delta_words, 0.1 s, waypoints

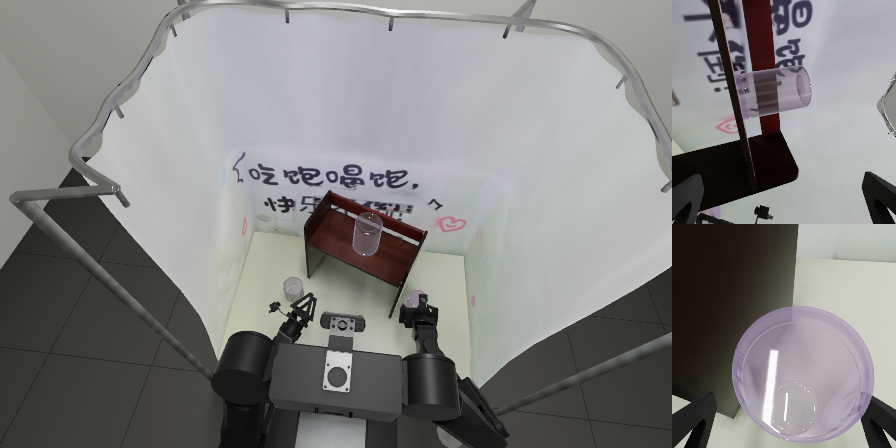R 323 1307 543, 3 59 81, 100 0 -4, 87. L -56 1166 510, 54 -26 80, -7 -96 -26, 99. Camera 1461, 2 82 57, 100 -2 0

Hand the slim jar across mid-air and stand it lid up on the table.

R right 1 up 29 near 28 tipaway 1 open 8 L right 1 tipaway 0 open 1
